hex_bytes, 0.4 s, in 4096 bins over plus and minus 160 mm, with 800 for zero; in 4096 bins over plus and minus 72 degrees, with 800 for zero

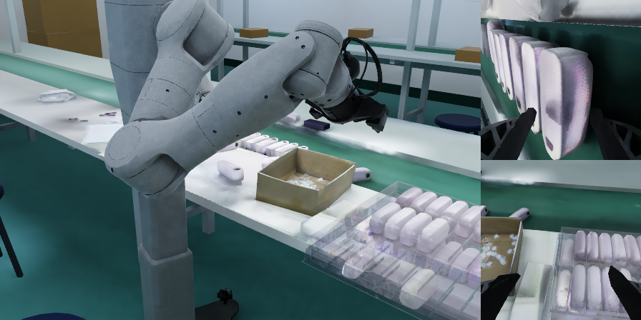R 234 269 882, 49 60 63, 79 -1 -61, 82. L 23 539 1625, 70 55 -44, -41 83 39, 52. Camera 557, 0 36 93, 100 0 0

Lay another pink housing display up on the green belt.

8008008008008008000009324F976E66689C91D4B0
